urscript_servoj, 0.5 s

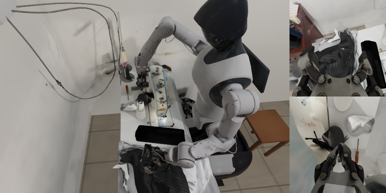R joints -141 74 87 -89 -16 -29 -21, 426 -250 133, 3 36 -93, 100 0 3, 0. L joints 83 -84 -117 -117 61 -35 -70, 455 351 225, 78 -21 -59, -27 -96 -1, 121. Camera 476 669 1108, -5 -65 -75, -100 9 -1
servoj([-2.4570, 1.2906, 1.5267, -1.5584, -0.2827, -0.5033, -0.3720]) # right
rq_move(255) # right
servoj([1.4433, -1.4680, -2.0494, -2.0339, 1.0637, -0.6111, -1.2238]) # left
rq_move(0) # left

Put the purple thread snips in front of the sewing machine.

servoj([-2.5862, 1.4067, 1.5604, -1.4473, 0.2701, -0.4808, 0.0126]) # right
rq_move(198) # right
